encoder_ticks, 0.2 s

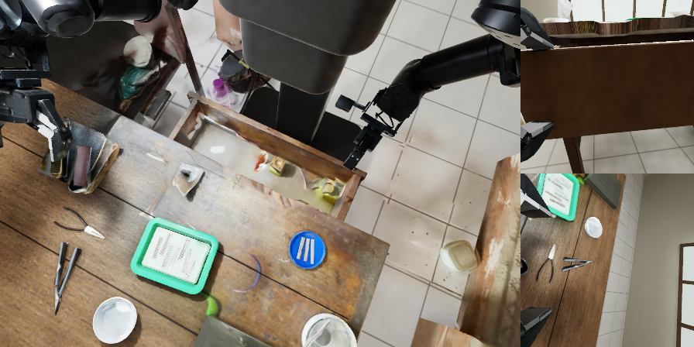R joints 22 -10 -23 -151 14 72 51, 358 -326 214, 77 23 -59, 28 -96 -1, 107. L joints 44 31 -50 -78 -54 33 58, 7 204 -94, 91 -17 -39, -38 9 -92, 91. Camera 340 100 691, -27 -13 -96, -43 90 0
2297,1938,1789,326,2207,2864,2627,107,2552,2398,1477,1161,1436,2419,2703,91

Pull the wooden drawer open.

2297,1938,1789,326,2207,2864,2627,107,2592,2413,1450,1194,1429,2416,2709,86
